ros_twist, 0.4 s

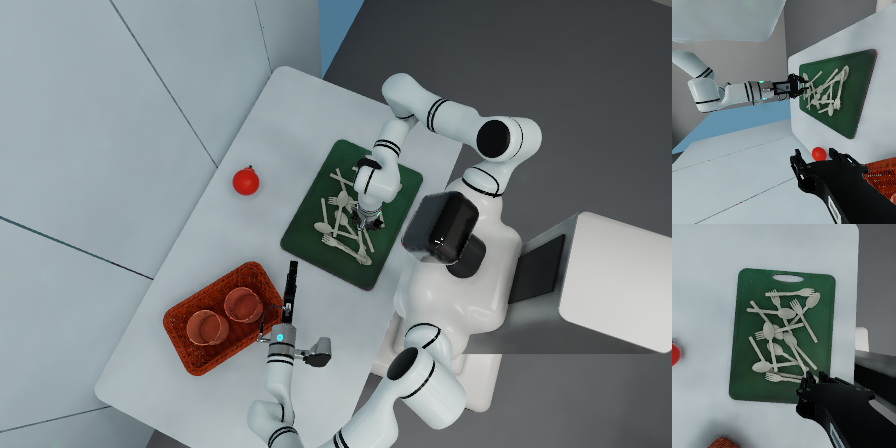R 198 -105 139, 0 -1 -100, -100 -1 0, 17. L 312 110 259, 32 -90 -29, 7 33 -94, 62. Camera 138 242 1312, 11 -26 -96, -92 -39 0

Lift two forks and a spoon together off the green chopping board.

right_twist: {linear: {x: 0.078, y: -0.004, z: -0.084}, angular: {x: -0.02, y: -0.01, z: 0.14}}
right_gripper: {position: 0.016}
left_twist: {linear: {x: 0.000, y: 0.000, z: 0.000}, angular: {x: 0.00, y: 0.00, z: 0.00}}
left_gripper: {position: 0.062}
